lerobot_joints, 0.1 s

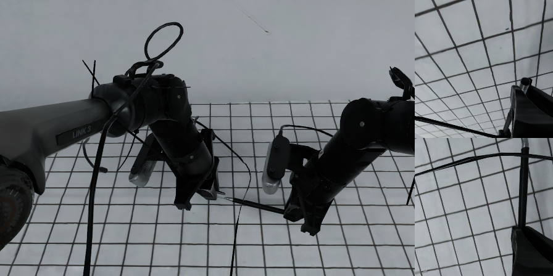R joints 26 106 -64 20 45 -62, 304 -91 57, 2 29 -96, 96 -28 -7, 7. L joints -28 115 -84 -20 56 -91, 343 44 64, -3 -29 -96, 96 -29 6, 10. Camera 15 37 570, 66 2 -75, -1 -100 -3
{"right_j1.pos": 26.0, "right_j2.pos": 105.5, "right_j3.pos": -63.9, "right_j4.pos": 20.4, "right_j5.pos": 45.4, "right_j6.pos": -62.0, "right_grip.pos": 7, "left_j1.pos": -28.4, "left_j2.pos": 115.2, "left_j3.pos": -83.8, "left_j4.pos": -19.7, "left_j5.pos": 55.7, "left_j6.pos": -90.5, "left_grip.pos": 10}

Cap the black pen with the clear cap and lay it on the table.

{"right_j1.pos": 25.8, "right_j2.pos": 105.7, "right_j3.pos": -64.1, "right_j4.pos": 20.3, "right_j5.pos": 45.8, "right_j6.pos": -61.8, "right_grip.pos": 0, "left_j1.pos": -30.2, "left_j2.pos": 116.0, "left_j3.pos": -84.6, "left_j4.pos": -19.3, "left_j5.pos": 55.5, "left_j6.pos": -91.9, "left_grip.pos": 0}
